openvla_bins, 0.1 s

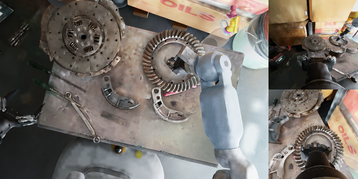R 148 -121 968, -33 -17 93, 56 -83 5, 16. L -362 21 785, 41 -67 62, 87 50 -3, 104. Camera 995, -1 -6 -100

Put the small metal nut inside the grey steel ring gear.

128 128 132 128 128 128 0 128 128 128 128 128 128 255
